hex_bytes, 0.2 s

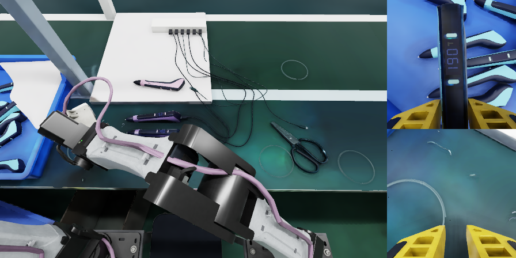R -284 519 241, -37 76 53, 81 -1 58, 19. L -651 416 213, -35 80 49, 77 -4 63, 23. Camera 563, 0 89 45, 100 0 0

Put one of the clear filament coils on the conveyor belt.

8047FA8057F38117F5D058018028018088007FAFFF
